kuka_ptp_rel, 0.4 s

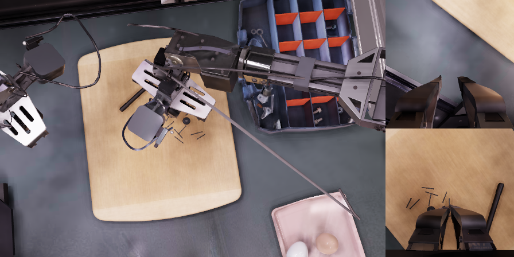R joints -26 43 -26 17 71 -82, 183 46 41, -24 17 -95, 61 79 -1, 0. L joints 45 -14 38 2 64 7, 194 293 123, 0 0 -100, -82 -57 0, 21. Camera 14 24 888, 15 -2 -99, -14 -99 0

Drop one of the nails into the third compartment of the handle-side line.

R: PTP_REL {A1 -3.30, A2 -8.66, A3 12.05, A4 0.67, A5 -3.41, A6 -0.58}
R: GRIP(0.0)
L: GRIP(21.8)
